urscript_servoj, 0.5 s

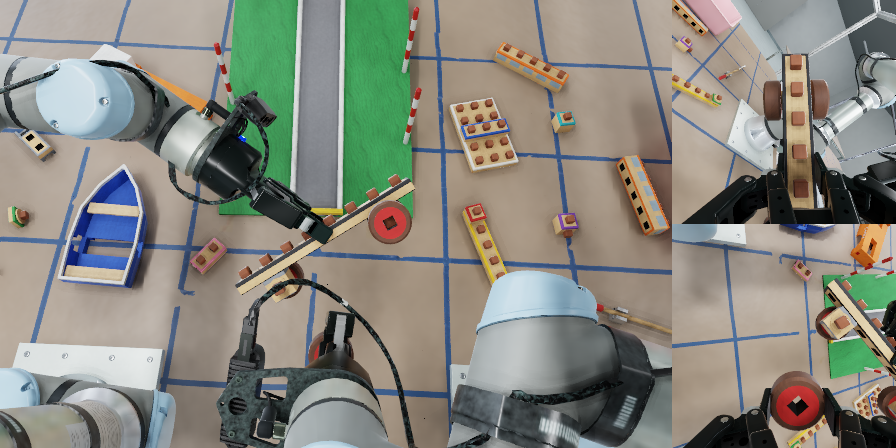R joints 163 -117 121 -104 -114 -16, 84 -41 307, 43 4 -90, 90 -8 43, 52. L joints -95 -83 -118 -126 28 88, 237 -23 306, -46 -85 -25, -52 3 85, 32. Camera -4 -44 900, 39 1 -92, 5 -100 1
servoj([2.8363, -2.0461, 2.1110, -1.8103, -1.9965, -0.2749]) # right
rq_move(104) # right
servoj([-1.6643, -1.4554, -2.0522, -2.2027, 0.4905, 1.5373]) # left
rq_move(163) # left

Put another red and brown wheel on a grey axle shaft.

servoj([2.8674, -1.9572, 2.0110, -1.7772, -2.0588, -0.1706]) # right
rq_move(219) # right
rq_move(255) # left
